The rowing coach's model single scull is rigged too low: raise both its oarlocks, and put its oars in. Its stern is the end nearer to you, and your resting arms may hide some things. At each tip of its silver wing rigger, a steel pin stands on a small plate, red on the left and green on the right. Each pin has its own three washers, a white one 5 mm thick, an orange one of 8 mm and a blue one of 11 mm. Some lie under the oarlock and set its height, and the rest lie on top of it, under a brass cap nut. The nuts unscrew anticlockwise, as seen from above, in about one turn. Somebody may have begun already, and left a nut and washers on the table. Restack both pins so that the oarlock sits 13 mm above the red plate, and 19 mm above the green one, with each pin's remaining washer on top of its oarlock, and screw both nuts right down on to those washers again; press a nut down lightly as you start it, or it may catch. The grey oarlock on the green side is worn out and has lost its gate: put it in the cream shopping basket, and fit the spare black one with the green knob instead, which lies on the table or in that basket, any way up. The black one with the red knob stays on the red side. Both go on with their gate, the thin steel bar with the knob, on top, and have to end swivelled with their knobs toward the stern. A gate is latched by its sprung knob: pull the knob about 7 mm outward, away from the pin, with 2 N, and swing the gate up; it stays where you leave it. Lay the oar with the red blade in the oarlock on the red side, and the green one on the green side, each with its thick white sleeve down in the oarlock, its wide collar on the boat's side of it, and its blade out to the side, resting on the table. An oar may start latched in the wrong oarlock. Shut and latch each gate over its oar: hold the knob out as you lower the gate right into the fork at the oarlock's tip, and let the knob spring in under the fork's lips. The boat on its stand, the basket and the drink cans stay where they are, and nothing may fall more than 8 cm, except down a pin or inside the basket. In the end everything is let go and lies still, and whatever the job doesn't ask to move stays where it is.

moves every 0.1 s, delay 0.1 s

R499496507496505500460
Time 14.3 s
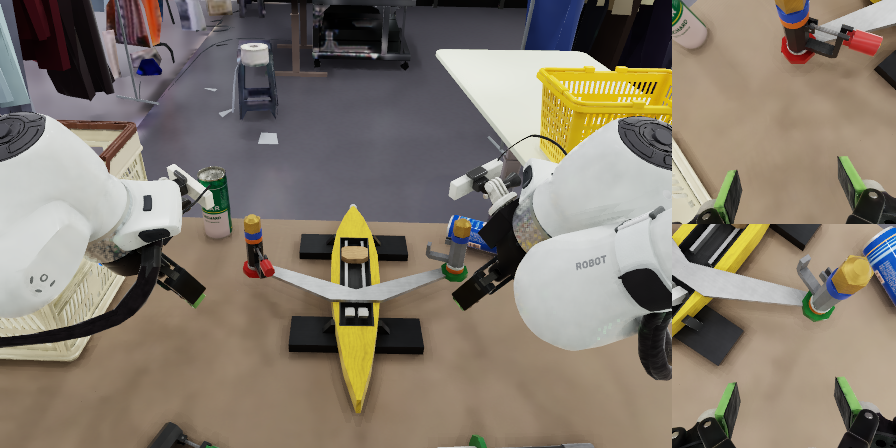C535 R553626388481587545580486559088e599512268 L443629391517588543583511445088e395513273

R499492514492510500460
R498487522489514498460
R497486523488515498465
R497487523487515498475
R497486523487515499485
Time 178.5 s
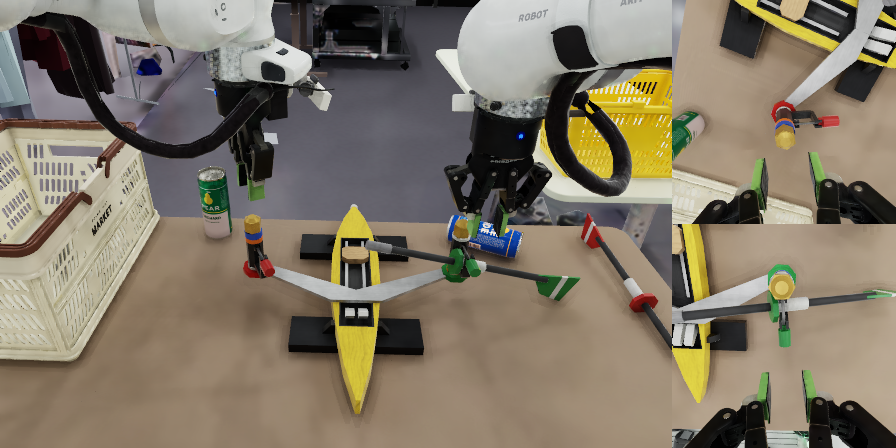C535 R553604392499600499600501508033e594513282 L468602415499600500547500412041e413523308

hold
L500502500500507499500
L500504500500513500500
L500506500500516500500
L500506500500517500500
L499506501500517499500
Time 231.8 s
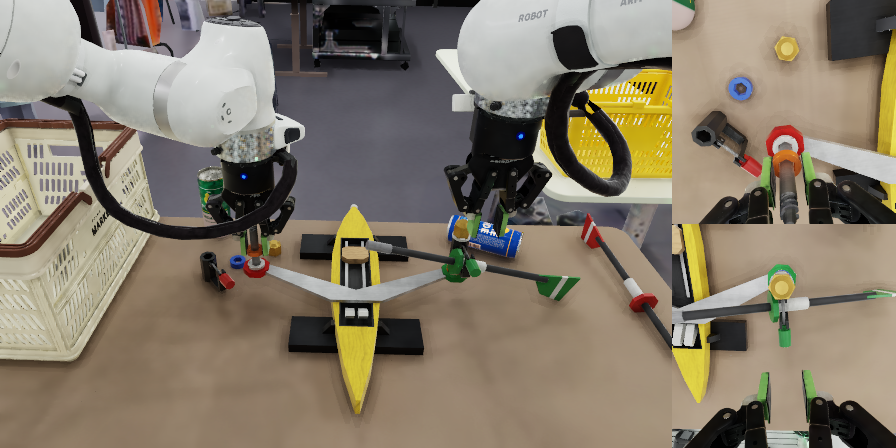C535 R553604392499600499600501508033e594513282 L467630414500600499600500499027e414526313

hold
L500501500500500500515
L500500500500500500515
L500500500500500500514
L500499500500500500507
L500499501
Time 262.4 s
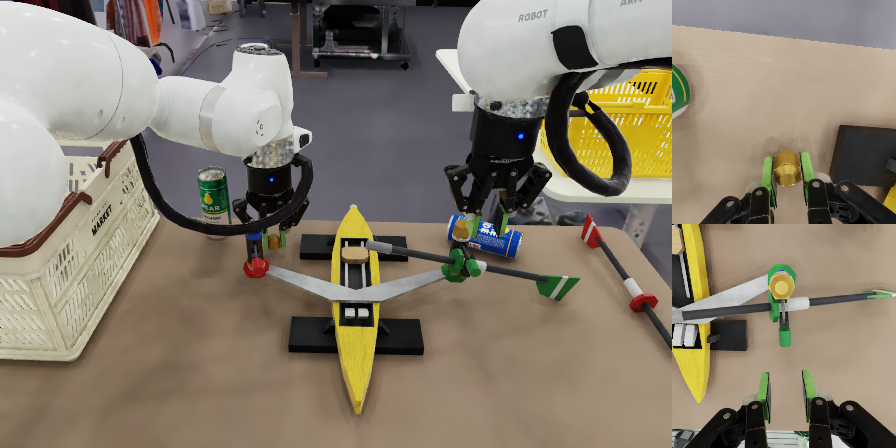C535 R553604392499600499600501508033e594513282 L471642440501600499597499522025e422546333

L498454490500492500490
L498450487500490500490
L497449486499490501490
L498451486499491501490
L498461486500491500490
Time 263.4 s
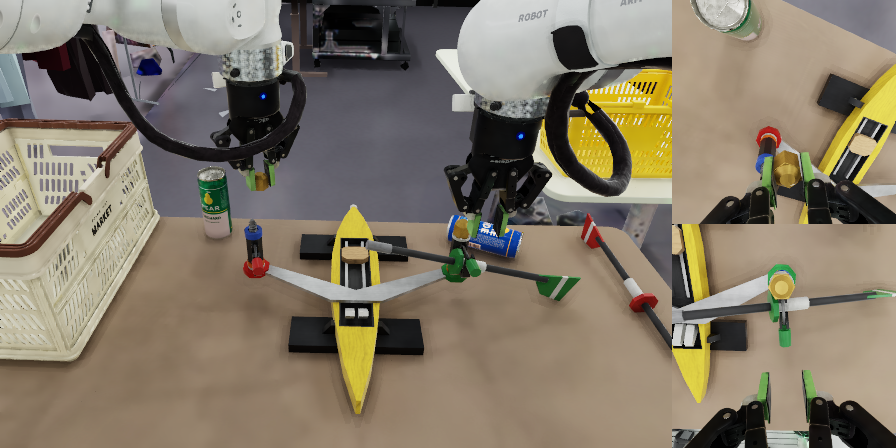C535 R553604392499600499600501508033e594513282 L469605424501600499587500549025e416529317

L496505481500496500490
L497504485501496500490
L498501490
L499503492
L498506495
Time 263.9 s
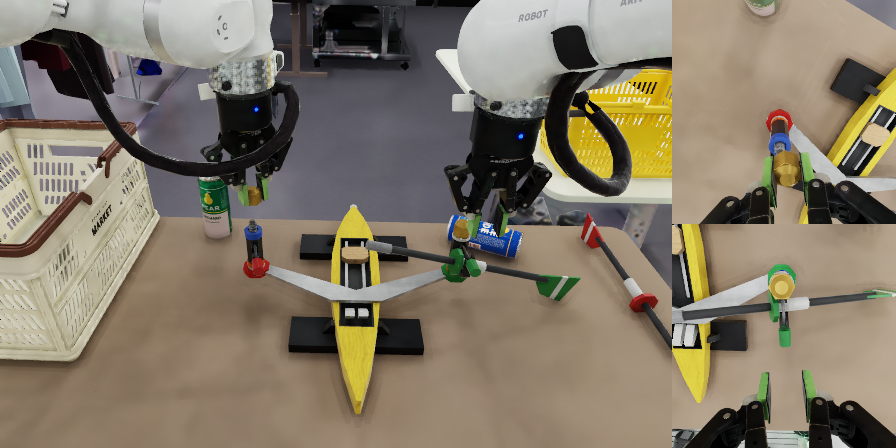C535 R553604392499600499600501508033e594513282 L467607417501600499585499553025e414524310

L498507495500499500490
L499505495
L499505495500499500490
L499506495
L499504496
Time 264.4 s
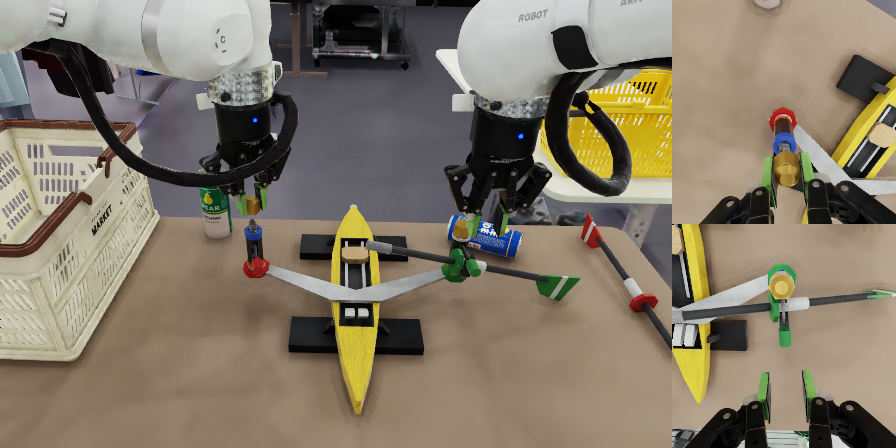C535 R553604392499600499600501508033e594513282 L467611415501600499584500554025e413524309

L500501498
hold
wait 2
L500503499500499501490
L500506499
L501508500
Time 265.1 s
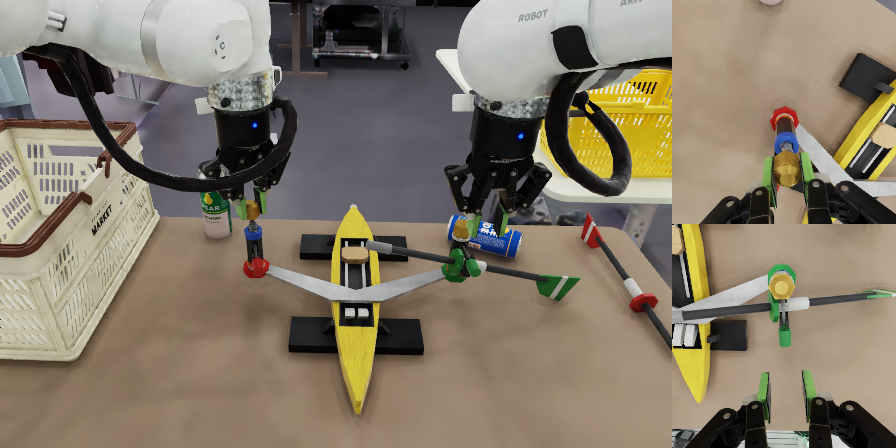C535 R553604392499600499600501508033e594513282 L467612414500600499584500554025e413524309

L500508502
L500507501
L499507501
L500506500
L500504500
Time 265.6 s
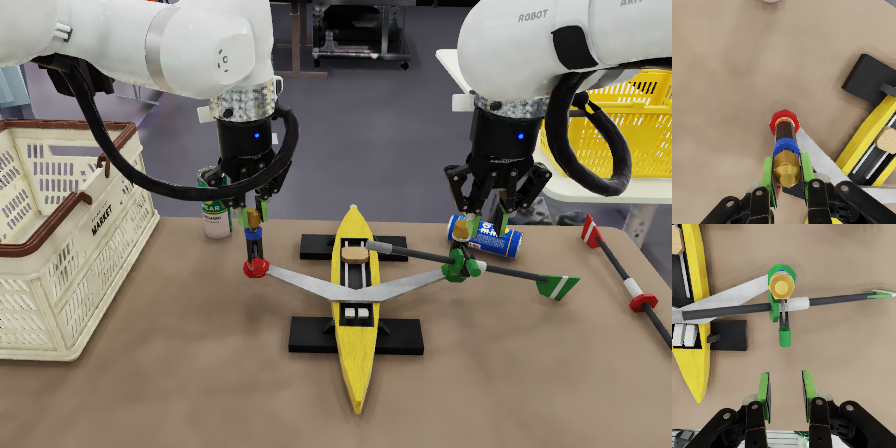C535 R553604392499600499600501508033e594513282 L467616414500600499584500555025e413524310

hold
hold
hold
L500500500501508500490
L500501500501517500490
L500502500500535500490
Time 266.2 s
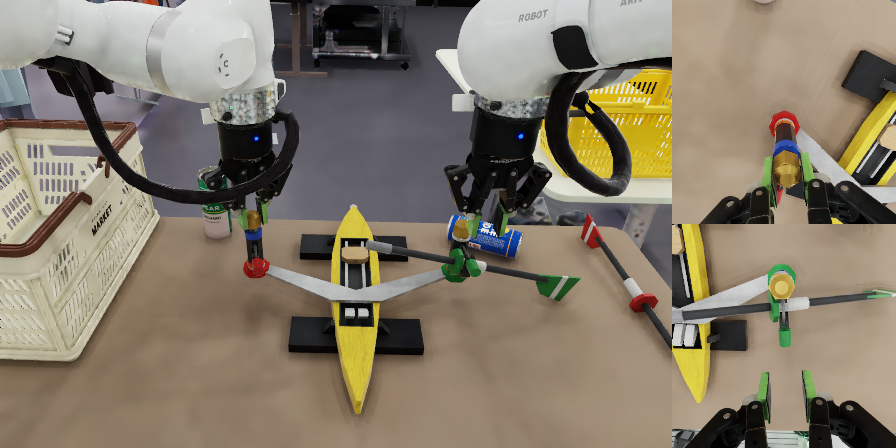C535 R553604392499600499600501508033e594513282 L467616415500600500590500544025e413524310

L499503500500549500490
L500504500499554500490
L500504500499554500490
L500504500499554500490
L500503500499555500490
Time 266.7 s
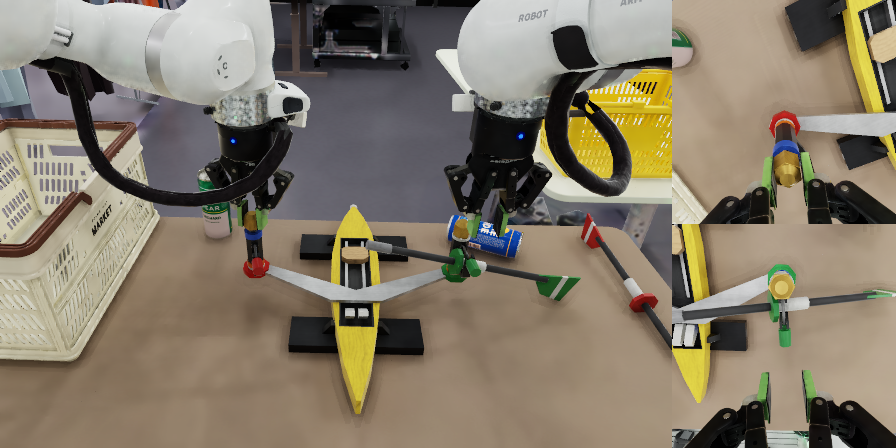C535 R553604392499600499600501508033e594513282 L468616415499600500588501452025e412524310

L500503500499553500490
L500503500500532500490
L500504499499533500490
L501504499500547500490
L501504499499554499490
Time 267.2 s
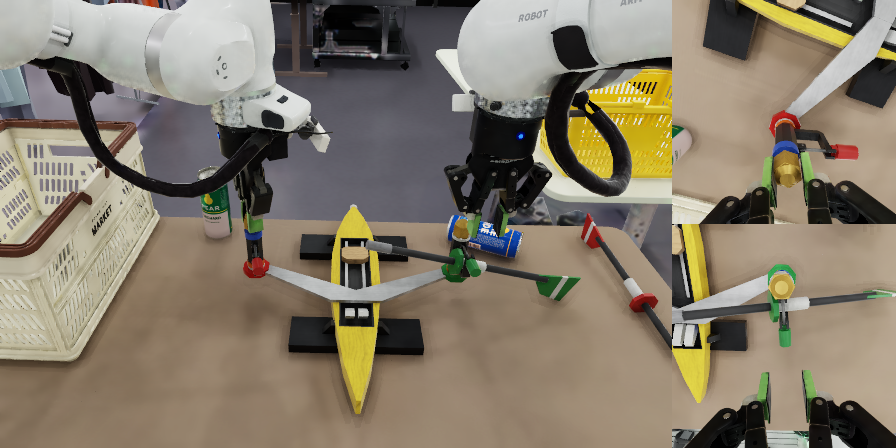C535 R553604392499600499600501508033e594513282 L468617415498600501525501403025e411524311

L501504499499554499490
L501504499499555500490
L501504499499555500490
L500504498499555500490
L500505499499541500490
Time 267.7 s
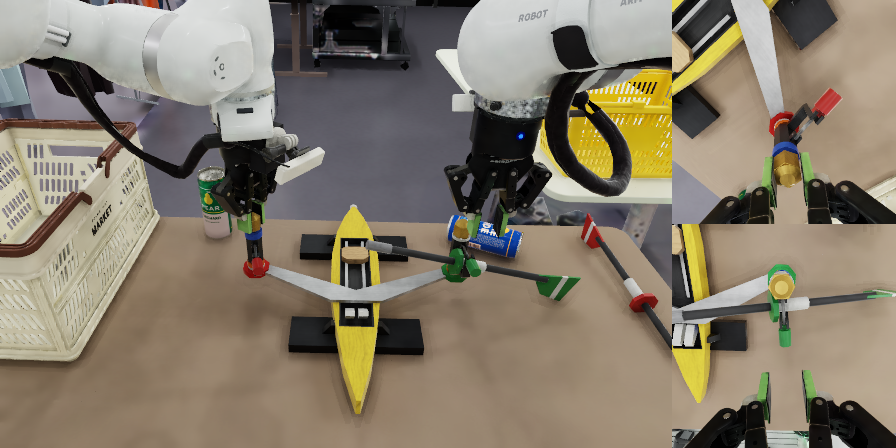C535 R553604392499600499600501508033e594513282 L468617414499600501433500426025e410524311

L500505498499528500490
L500504498499513500490
L500504498499503500490
L500504498
L500503498
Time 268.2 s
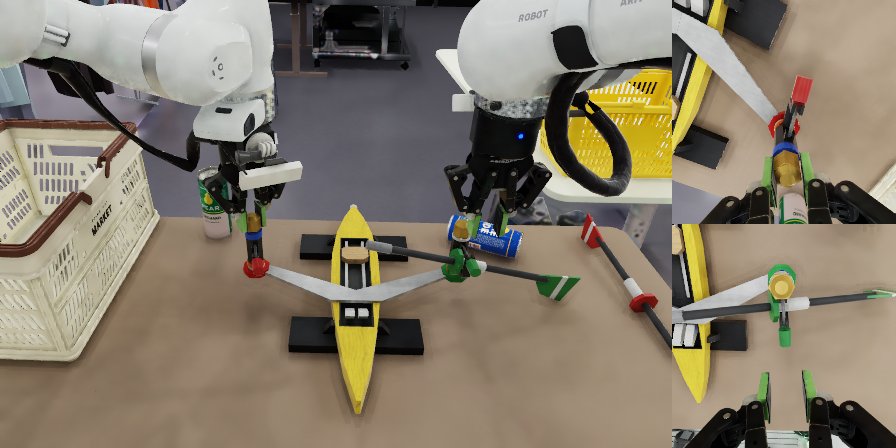C535 R553604392499600499600501508033e594513282 L468617414499600501417500445025e410524312

L500500500
hold
hold
hold
hold
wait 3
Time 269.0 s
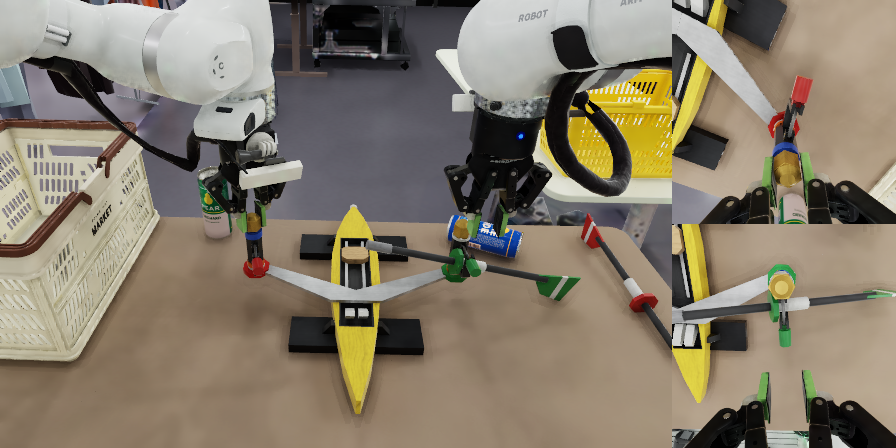C535 R553604392499600499600501508033e594513282 L468617414499600501417500445025e410524312

L500500500501500500514
L500500500501500500513
L500500500501491500513
L499500500500482500505
L500499500500466499500
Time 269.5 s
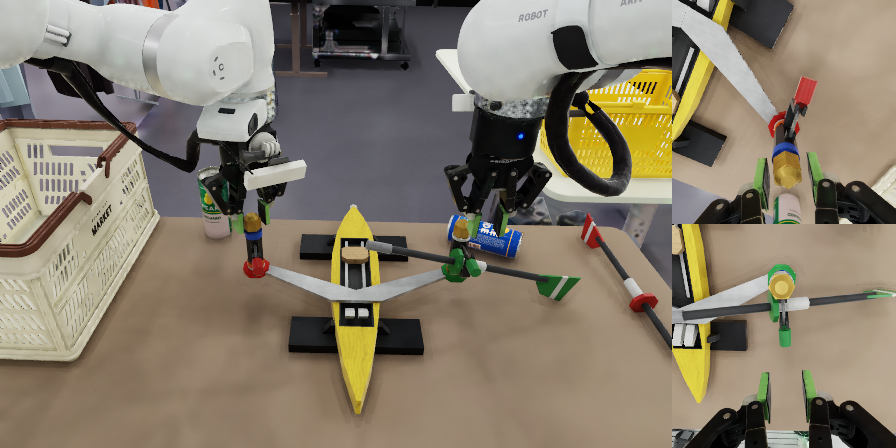C535 R553604392499600499600501508033e594513282 L468617414499600501425500434038e410524312

L501499500500453499500
L501499500500449500500
L502500499500449500500
L501500500500449500500
L501499500501449500500
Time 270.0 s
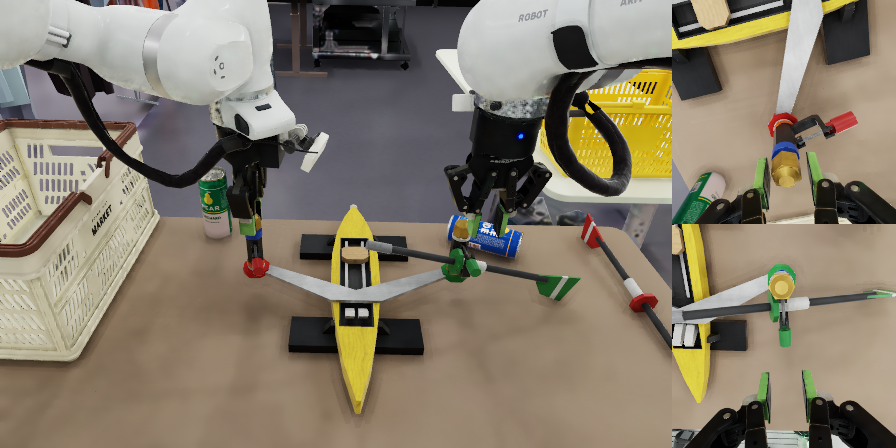C535 R553604392499600499600501508033e594513282 L468617414499600499508499400037e411524311

L501499500501449500500
L501499499500449500500
L500500499500449499500
L500500500500449499500
L501500500500449500500
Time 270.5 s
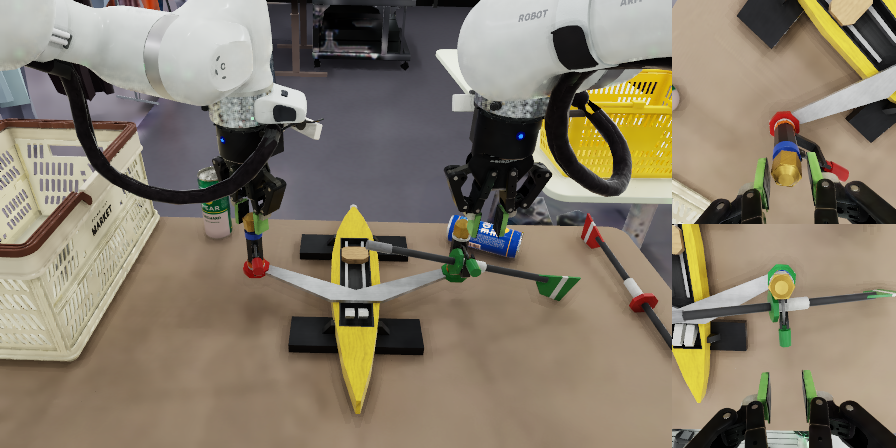C535 R553604392499600499600501508033e594513282 L467617415500600499582499442037e412524311

L501500500500449500500
L502499500500449500500
L501499500501449500500
L501499500501449500500
L501500500500449500500
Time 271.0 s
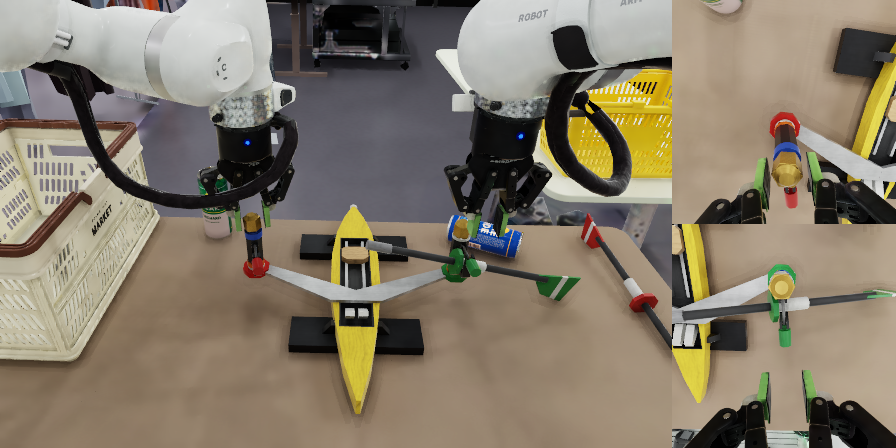C535 R553604392499600499600501508033e594513282 L467617414501600499590499544037e413524310

L500500500500449499500
L500500500500449500500
L501499500500449500500
L501499499500449500500
L501499500500462500500
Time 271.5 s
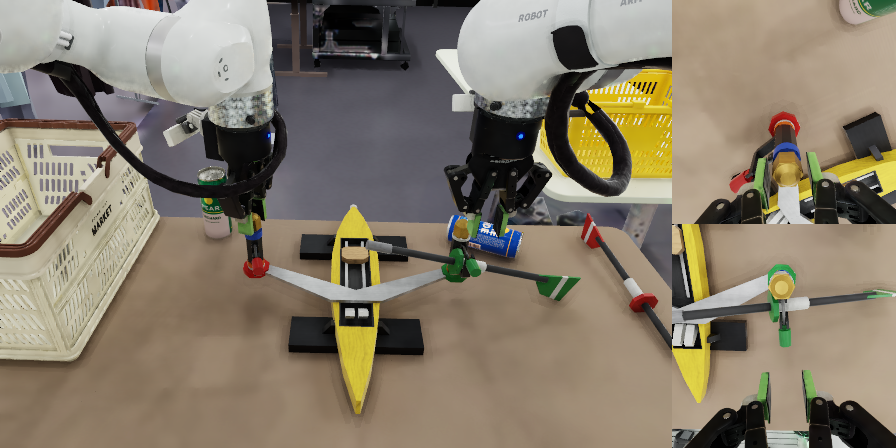C535 R553604392499600499600501508033e594513282 L467617414502600500515500599037e414524309

L501500500500475500500
L501500500500488500500
hold
L500499500501501500463
L500499501501501500463
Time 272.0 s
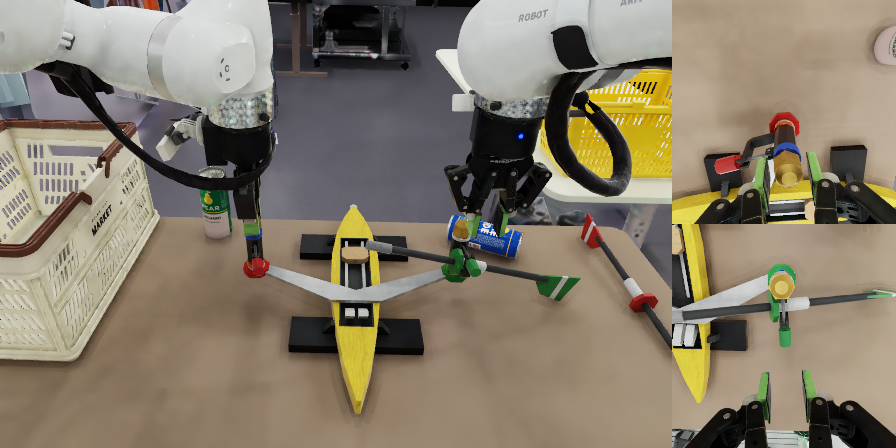C535 R553604392499600499600501508033e594513282 L467617414501600501493500600034e415524309

L500499501500500500467
L500500499500500500475
L500500500500500500475
L500500500500500500475
L500500499500521500490
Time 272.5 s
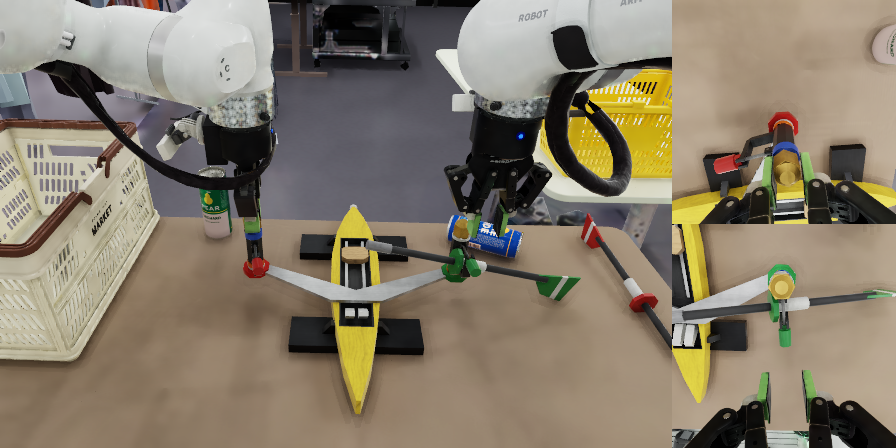C535 R553604392499600499600501508033e594513282 L467617414501600501493499600025e415524309

L500500499500542500490
L499500499500548500490
L499500499500547500490
L499501499500548500490
L499501499500548500490
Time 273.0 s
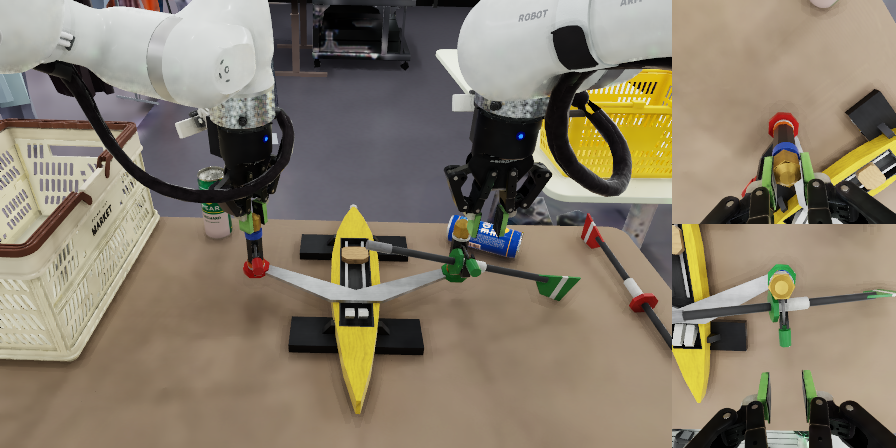C535 R553604392499600499600501508033e594513282 L467617415501600500571499570025e414524309

L499501500500548500490
L499500500500547500490
L499500500499547500490
L499500500500548500490
L499500500500548500490
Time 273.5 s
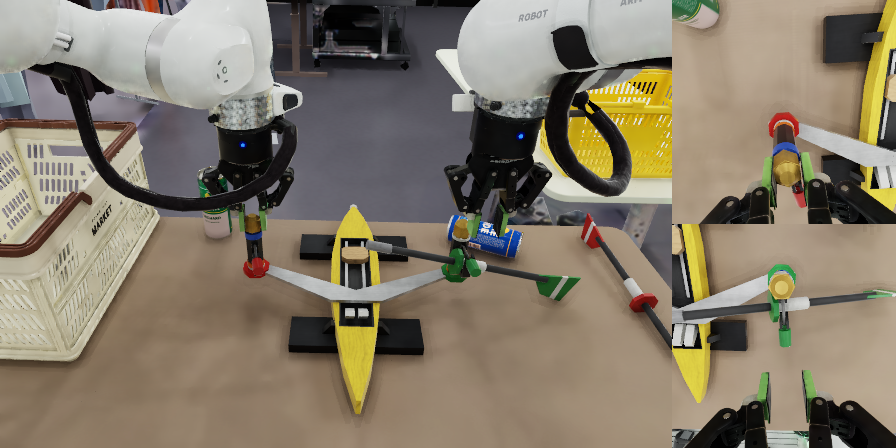C535 R553604392499600499600501508033e594513282 L467618415500600499599500488025e413524310

L499501500500547500490
L499500500500548500490
L499500500500548501490
L499500500500535500490
L500500500500523500490
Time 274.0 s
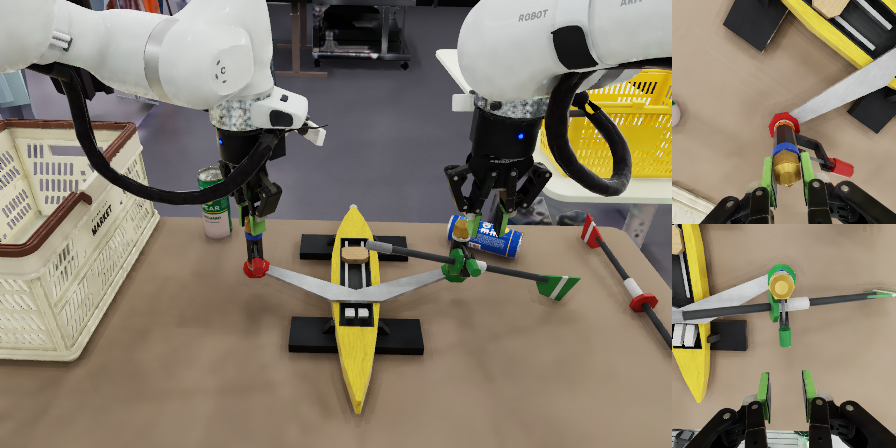C535 R553604392499600499600501508033e594513282 L468618415499600500558500419025e412524310

L500500500500519500490
L500500500500519500490
L500500500500519500490
L500500500500500500490
L500500500500500500490
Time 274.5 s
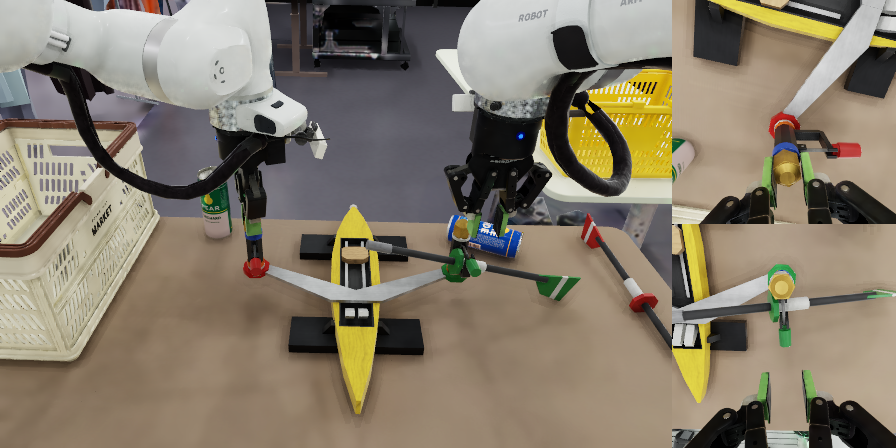C535 R553604392499600499600501508033e594513282 L468618414500600500537500407025e411524311

L500500500500504500490
hold
L500500500500506500490
L500500500500512500490
L500500500500514500490
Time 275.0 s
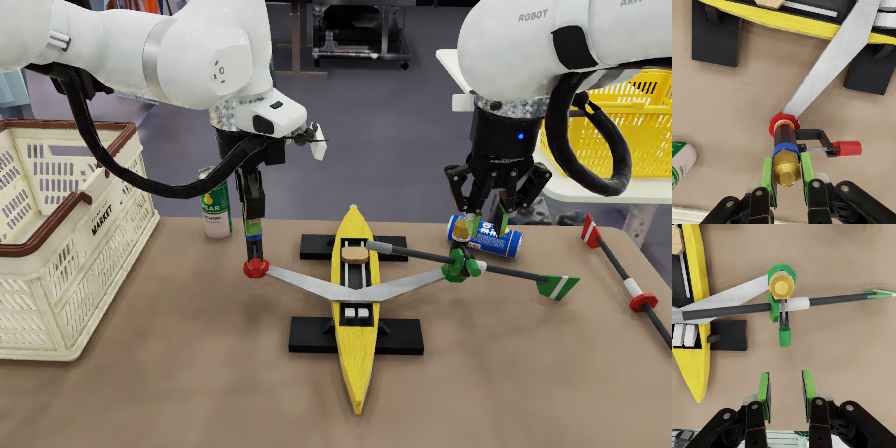C535 R553604392499600499600501508033e594513282 L468618415499600500525500403025e411524311

L500500500500500500490
L500500500500500500490
hold
hold
L500500500500500500517
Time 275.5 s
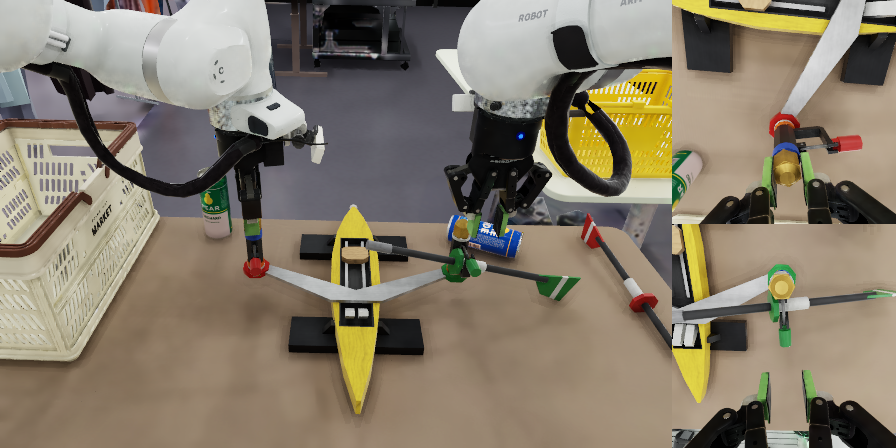C535 R553604392499600499600501508033e594513282 L468618415499600500521500402025e411524311

L500500500500500500517
L500500500500500500517
L500499500500500500509
L500499501
hold
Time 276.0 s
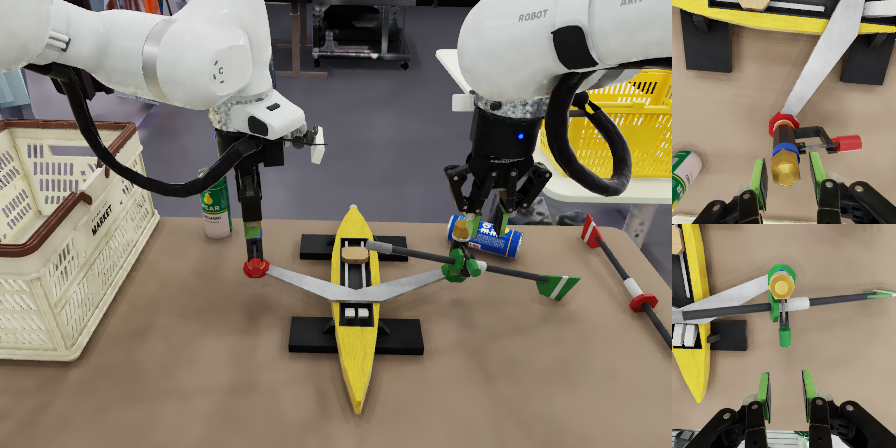C535 R553604392499600499600501508033e594513282 L467618414499600500521500402041e411524311

hold
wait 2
L500491500
L500482500
L501479497500498500491
L501484494500496500491
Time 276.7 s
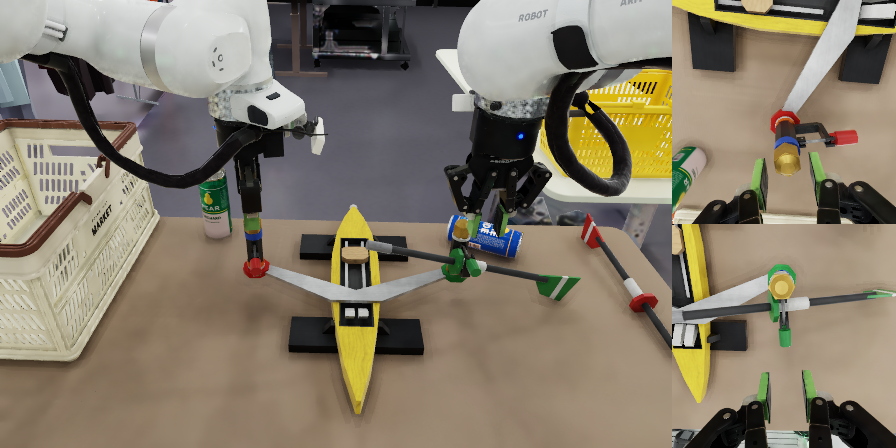C535 R553604392499600499600501508033e594513282 L467612414499600500522500402039e411523310

L502494493501489499494
L502497493503483498500
L502499491503482498500
L502500490503482498500
L502500490503482498500
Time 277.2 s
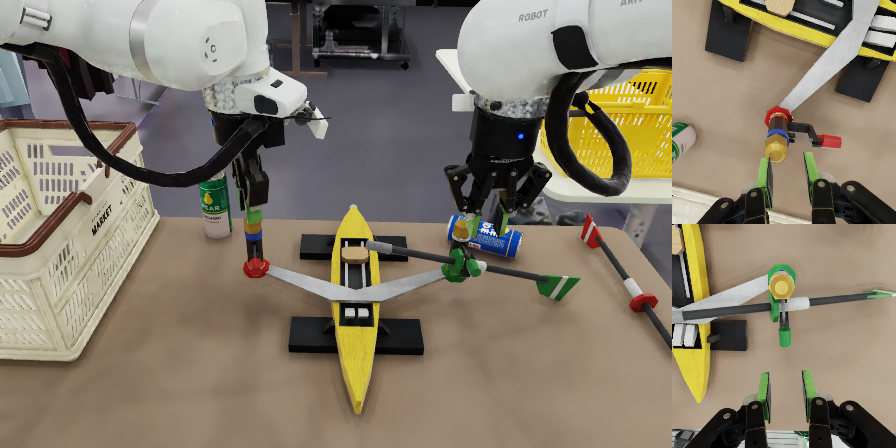C535 R553604392499600499600501508033e594513282 L468610411501600503548503412032e409521304

L503501491503482498500
L502501489503482498500
L502501491503482498500
L501501490503482498500
L501501490503481498500
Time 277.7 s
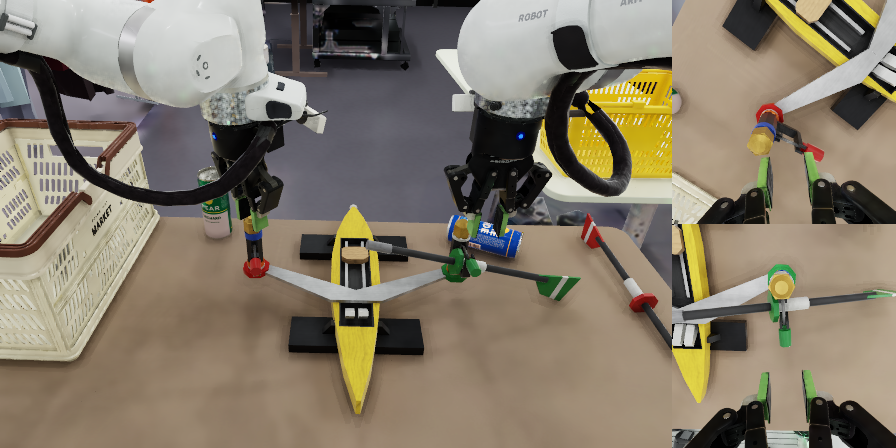C535 R553604392499600499600501508033e594513282 L469610406503600509574504433032e408518299

L501502491503481499500
L501502491503482499500
L502502492503482498500
L502502491503482498500
L501504491503482498500
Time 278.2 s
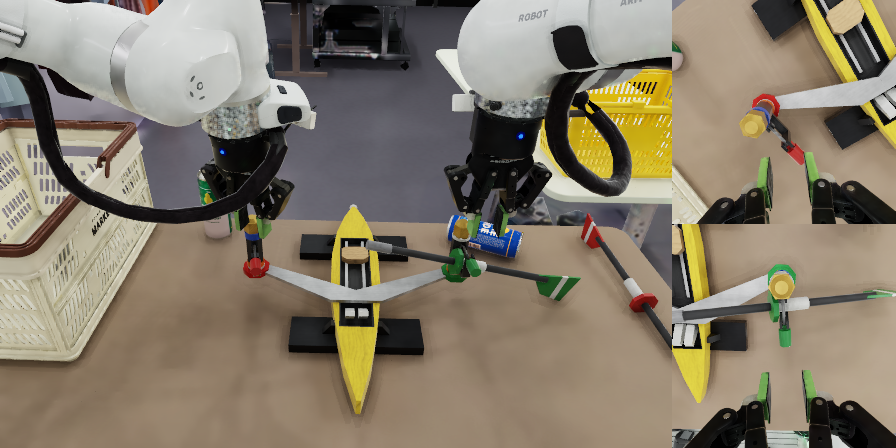C535 R553604392499600499600501508033e594513282 L470611402502599514592504462032e406517294

L502504491503482499500
L501504492503482499500
L501504492503482498500
L501504493503483498500
L501505493503485499500
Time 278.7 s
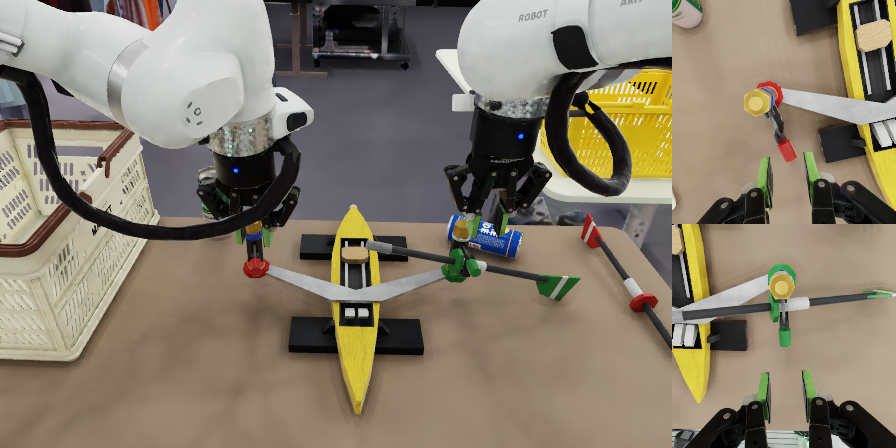C535 R553604392499600499600501508033e594513282 L470613398499598518600502491032e406516291

L502503494502488499500
L501503495502488499500
L499504495502487499500
L501504495502489499500
L502502496501495499500
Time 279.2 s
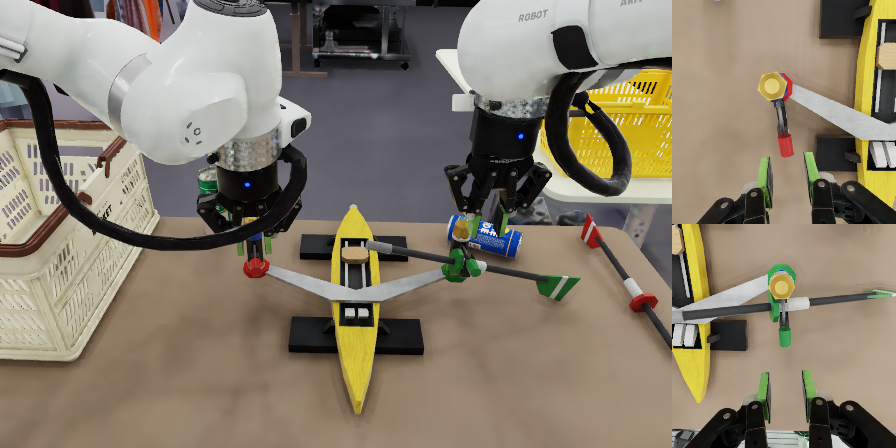C535 R553604392499600499600501508033e594513282 L471615395496598521599500517032e405515289

hold
hold
hold
hold
hold
hold
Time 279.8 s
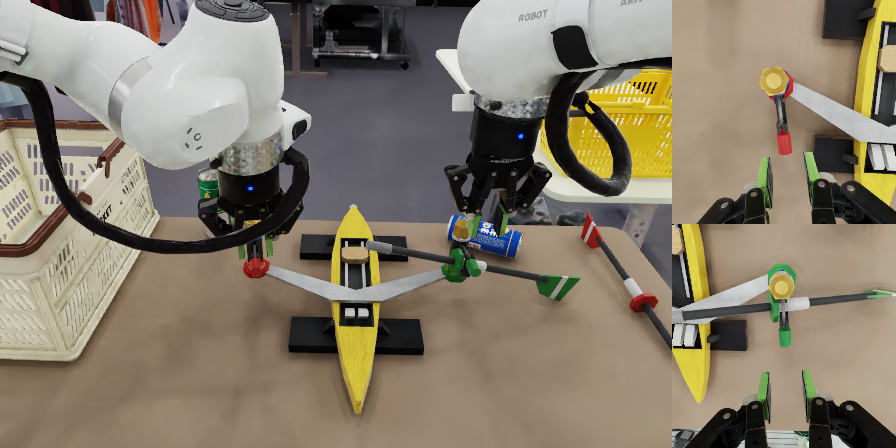C535 R553604392499600499600501508033e594513282 L471615395496598521598500518032e406515289

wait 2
L499508501
L499515501
L500514502
L500511503
L499508502
L499510502
